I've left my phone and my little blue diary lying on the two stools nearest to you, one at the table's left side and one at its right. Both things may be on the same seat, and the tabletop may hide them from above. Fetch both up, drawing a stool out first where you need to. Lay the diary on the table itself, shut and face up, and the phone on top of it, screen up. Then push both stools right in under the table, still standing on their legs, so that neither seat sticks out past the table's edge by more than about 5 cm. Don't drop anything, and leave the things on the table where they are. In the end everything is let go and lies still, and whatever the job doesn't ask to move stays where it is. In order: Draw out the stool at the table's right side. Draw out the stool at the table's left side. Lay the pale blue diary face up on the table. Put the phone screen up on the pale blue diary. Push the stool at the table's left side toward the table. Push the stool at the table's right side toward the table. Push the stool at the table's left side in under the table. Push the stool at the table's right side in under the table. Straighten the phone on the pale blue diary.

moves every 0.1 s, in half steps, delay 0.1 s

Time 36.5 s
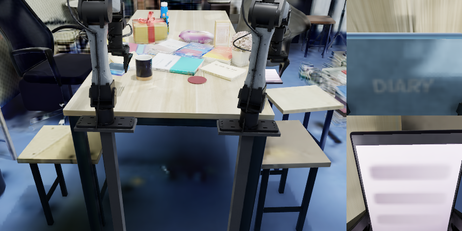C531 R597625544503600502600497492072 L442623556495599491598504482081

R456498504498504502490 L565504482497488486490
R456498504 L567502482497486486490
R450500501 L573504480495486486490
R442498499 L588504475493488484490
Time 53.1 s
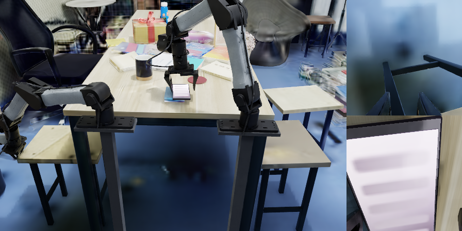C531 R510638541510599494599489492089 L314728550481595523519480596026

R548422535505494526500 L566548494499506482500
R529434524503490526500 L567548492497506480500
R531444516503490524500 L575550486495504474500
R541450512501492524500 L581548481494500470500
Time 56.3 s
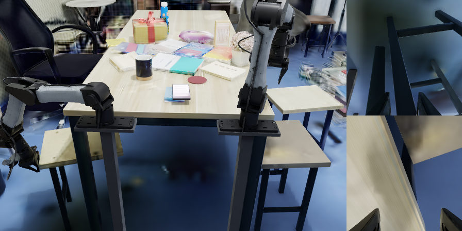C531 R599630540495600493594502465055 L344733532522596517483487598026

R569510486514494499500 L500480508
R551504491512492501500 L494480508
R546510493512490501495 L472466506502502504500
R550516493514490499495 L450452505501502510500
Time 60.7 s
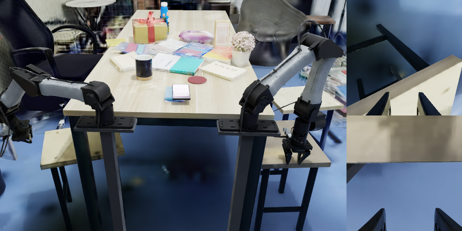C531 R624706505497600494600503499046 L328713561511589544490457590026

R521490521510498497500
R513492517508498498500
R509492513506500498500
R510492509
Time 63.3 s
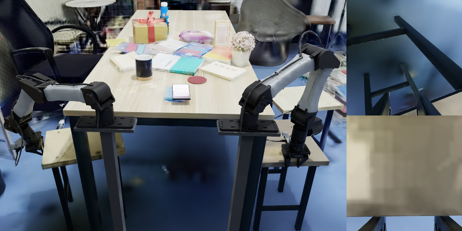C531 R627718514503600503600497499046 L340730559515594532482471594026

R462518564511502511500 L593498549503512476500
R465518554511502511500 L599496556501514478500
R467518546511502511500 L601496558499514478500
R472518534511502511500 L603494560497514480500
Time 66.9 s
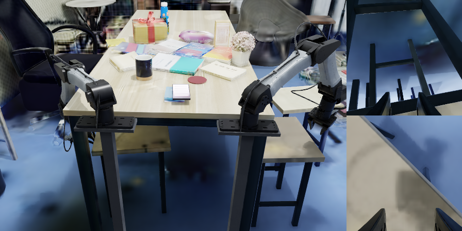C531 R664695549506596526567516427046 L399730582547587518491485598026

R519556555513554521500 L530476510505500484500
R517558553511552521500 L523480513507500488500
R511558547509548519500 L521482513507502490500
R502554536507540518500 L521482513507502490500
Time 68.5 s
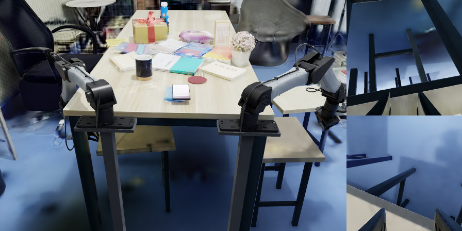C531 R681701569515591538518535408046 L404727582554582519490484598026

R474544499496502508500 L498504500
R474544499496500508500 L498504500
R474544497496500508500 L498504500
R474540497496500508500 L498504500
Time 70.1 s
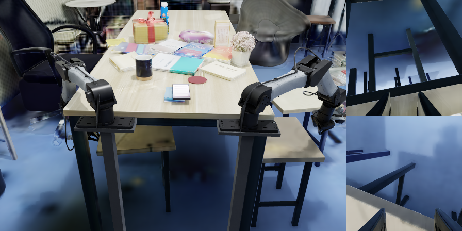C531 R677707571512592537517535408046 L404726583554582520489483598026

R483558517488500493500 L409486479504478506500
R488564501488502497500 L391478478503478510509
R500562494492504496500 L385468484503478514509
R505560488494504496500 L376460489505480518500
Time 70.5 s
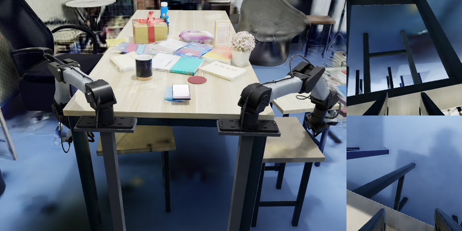C531 R674715575513593534520532407046 L396725580553580527480482596032

R503546486494504498500 L398466490503484516500
R487542485494502502500 L407456487501500524507
R475540485494500506500 L415446481498512530507
R471540484494500506500 L421452482498516532500
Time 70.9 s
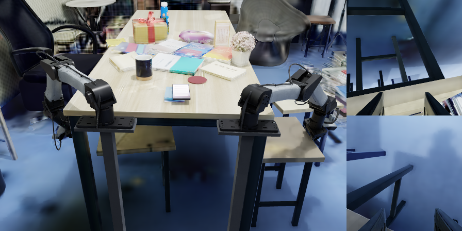C531 R674721575514593534519531407046 L386719580549581532475478594039

R461548482491498510500 L421450482498524538500
R449556479489498511500 L431452472494532540500
R445558477489496513500 L442452467490540543505
R439562475489496513500 L442448471491544546505
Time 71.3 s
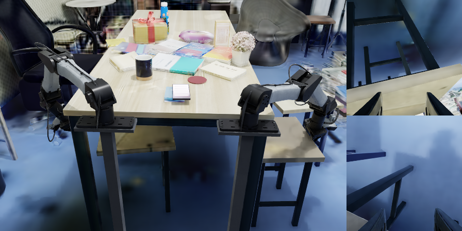C531 R674721575515593534519531407046 L381710580543586527489475596042

R433566474489496515500 L441446475491546548505
R426570470487494519500 L445444475489548547500
R418568469487496521500 L445440473489548547500
R412570469487496523500 L444434471487546547500
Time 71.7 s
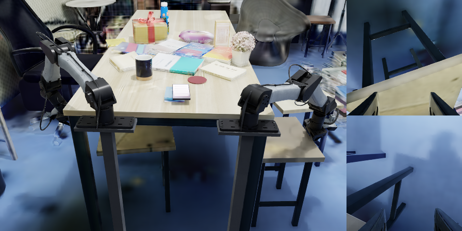C531 R675722575516593534519531407046 L379700579534592518513477596047

R406568469487496525500 L440424469487542547506
R402566468486498527500 L438416468485538547506
R402564470486498527500 L442426471486532541500
R400564470486496527500 L442424471486522537506
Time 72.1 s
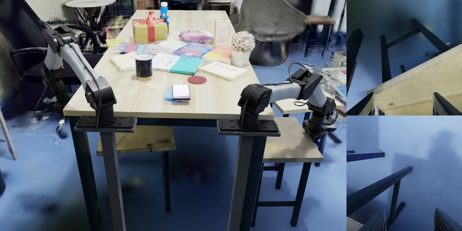C531 R673722574515593533517531406046 L378688579522597510535482592053

R399562472486496527500 L444420467486514533506
R399558474488496527500 L446412463486508531500
R405556477489494525500 L446430471488506527500
R399554476488494527500 L447428473491498524506
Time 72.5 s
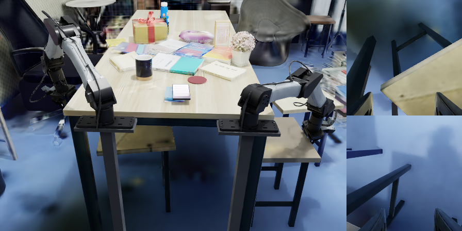C531 R671723573513594532515530406046 L376676577513599506543489590058

R393550478488496529500 L454426469489490519506
R385548476488496531500 L452412469489482519500
R391546480490496530500 L447426479493482522500
R391544482490496528500 L445422483495478522505
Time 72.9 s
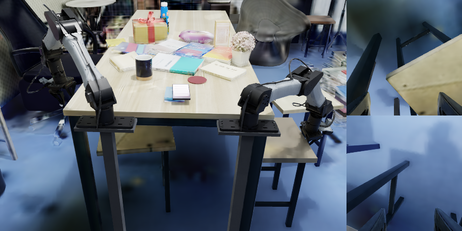C531 R667724571510595530511529405046 L376665575512599503541493591063

R389540484490496528500 L447414479493474520505
R387534484490496528500 L445398479493470520500
R397532486493494524500 L438414491497476522500
R395530488493494522500 L445414489499478522507
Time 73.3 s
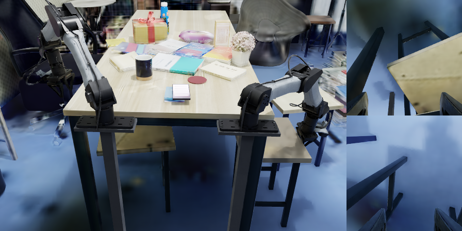C531 R661725570505596528508528404046 L377654573512599500532496595068

R390526490491494520500 L459414478495480520507
R384522489489496519500 L466402472495478518500
R394522490489496519500 L457416482499482522500
R394522490489494517500 L469420482501488522506
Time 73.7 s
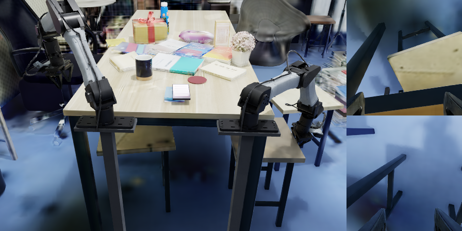C531 R654726570503596527506527404046 L378643571511599500524498597074

R397518488489496515500 L487424473497494520506
R395514488489496513500 L502418468495498518500
R408514489489496513500 L494438470493498518500
R406512489489496513500 L500450466493502516505
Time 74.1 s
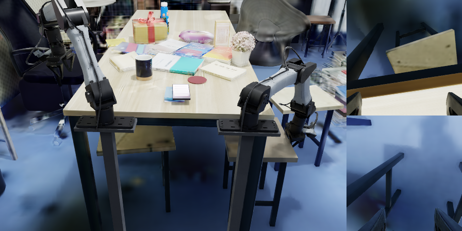C531 R646726570502597525505525403046 L382631570509600502522496597079

R406510489487496513500 L514458459491506514505
R401508486487496511500 L529452456491512514500
R413508487489496511500 L510458465495510516500
R409510487489496511500 L512462467495512516500
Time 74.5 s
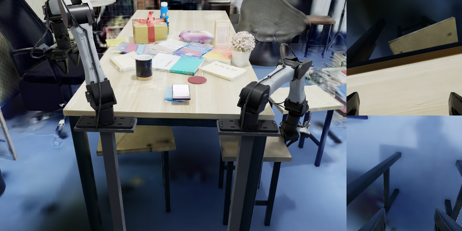C531 R639726571502597522504522403046 L391624567509600502527496596084

R409508487489496511500 L522470461493516516500
R405506487487496511500 L536468460493522514500
R415506487489496511500 L518470467495518516500
R413506487489496511500 L516474469495518516508
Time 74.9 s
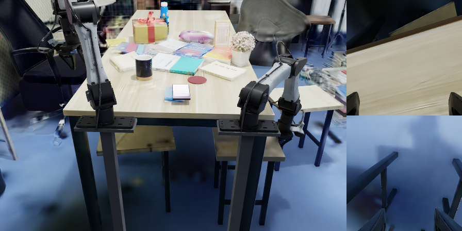C531 R632726571501598519503519402046 L401619564508600501536496593084

R411504487489496511500 L526482467493522514508
R407504487489496513500 L542482464493526514500
R417504487491496512500 L520482471495520516500
R413504487491496516500 L520484473497520516500
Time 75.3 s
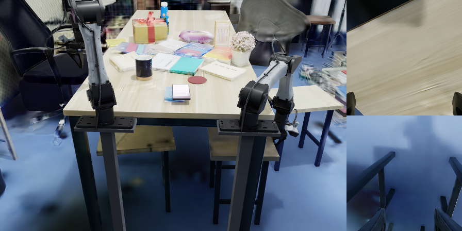C531 R625726572501599516502516401045 L412616561508600500547496588091

R409502487491496520500 L528490474497524516500
R405502487489498521500 L542492470495528516500
R413500485491496522500 L521492479497520516500
R409502487493496526500 L519494479497520516500
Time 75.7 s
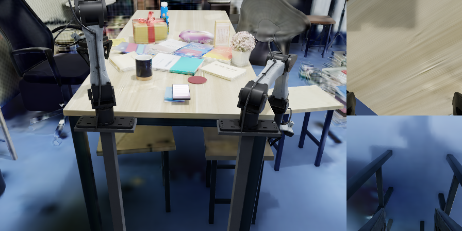C531 R620726572499599513500513401045 L424614558508600500559495581091

R407500487492496528500 L527498479497522516500
R402500489492496532500 L541498478497526516500
R410500491494496528500 L521498483499518514500
R420498496497494526500 L519498485499516514500
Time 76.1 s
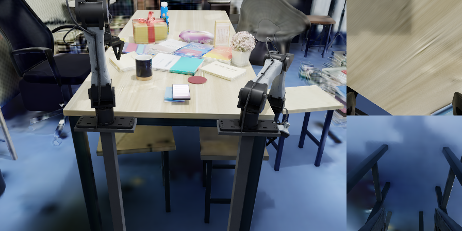C531 R613726572492599510497510401045 L435614555508600499570495571091

R428500496499494522500 L529500486499518514500
R434500494499494522500 L545500484499524514500
R440500493499494520500 L523498489501516514500
R442500493499494518500 L523498491501514514500
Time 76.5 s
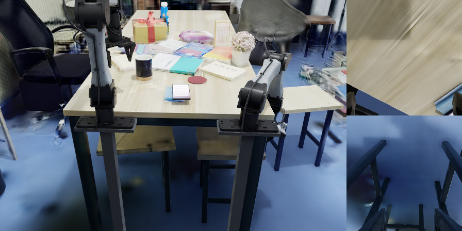C531 R610726572488599509496509400045 L446614553508600498580495560091

R446500493499494516500 L531498492503516514500
R448500493499494516500 L545500490503522514500
R448500493499494516500 L522500495503514514500
R448500493499494516500 L524500499503512514500
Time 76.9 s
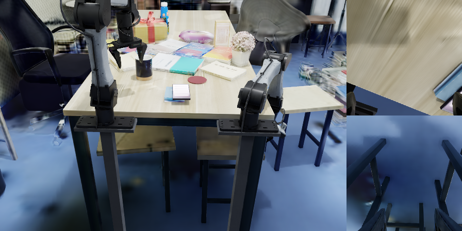C531 R609726572487599509496509400045 L458614549507600497588495548091

R448500493499494516500 L532502500505516514500
R448500493499494516500 L548502501505520514500
R448500493499494516500 L526502507505512514500
R448500493499494516500 L527504514505512514500
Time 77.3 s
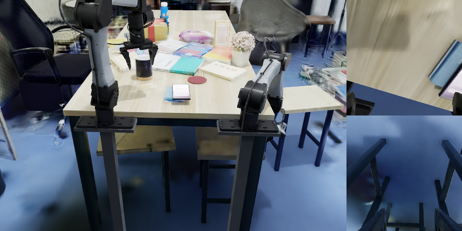C531 R609726572487599509496509400045 L468614545506600495593496536091

R448500493499494516500 L539506518507514512500
R448500493499494516500 L551506519509518513500
R448500493499494516500 L557510523511518511500
R448500493499494516500 L559512525512518509500
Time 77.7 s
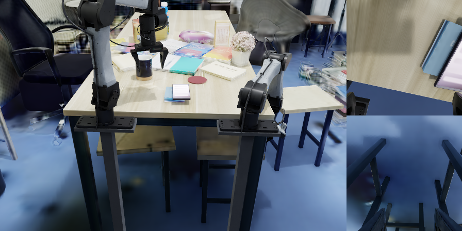C531 R609726572487599509496509400045 L479616541504600493597497524091

R448500493499494516500 L548512529512514509500
R448500493499494516500 L550518529511512511500
R448500493499494516500 L554522529512512509500
R448500493499494516500 L552522531514510509500
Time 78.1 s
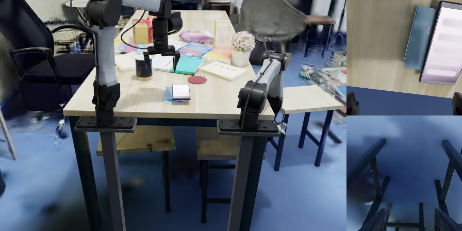C531 R609726572487599509496509400045 L490619539504600493599497512091

R448500493499494516500 L542522532514508509500
R448500493499494516500 L534518536514506509500
R448500493499494516500 L528516538514504509500
R448500493499494516500 L522514539514502509500
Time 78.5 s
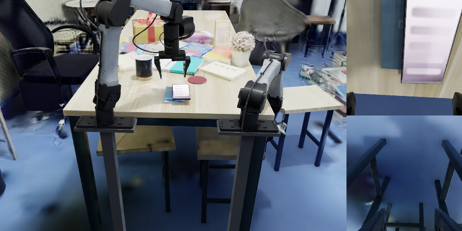C531 R609726572487599509496509400045 L500623538503600492600498504091

R448500493499494516500 L516510541514502507500
R448500493499494516500 L512508543514500507500
R448500493499494516500 L508508542514500507500
R448500493499494516500 L510508541514500507500
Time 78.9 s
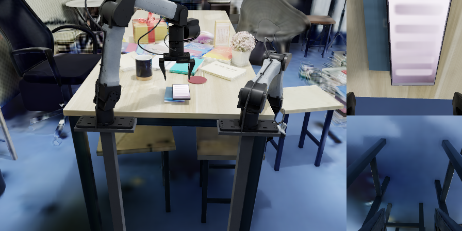C531 R609726572487599509496509400045 L504624537502600492600498501091

R448500493499494516500 L508510540514500507500
R448500493499494516500 L510508543514500507500
R448500493499494516500 L504506542514500507500
R448500493499494516500 L500504544514498507500
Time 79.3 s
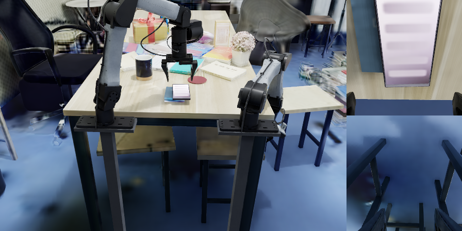C531 R609726572487599509496509400045 L506625537502600492600498499091

R448500493499494516500 L496502544514498507500
R448500493499494516500 L496502544514496507500
R448500493499494516500 L496502544514496507500
R448500493499494516500 L496504544514498507500
R448500493499494516500 L492504538512498507500
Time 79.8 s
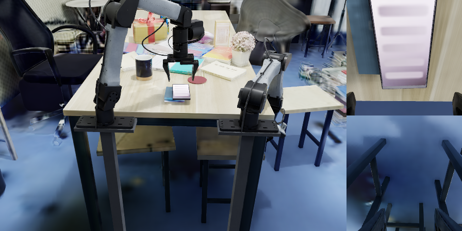C531 R609726572487599509496509400045 L507626538502600493600498498091

R448500493499494516500 L490502528510498507500
R448500493499494516500 L491500520506498504500
R448500493499494516500 L493500514
R448500493499494516500 L496500506
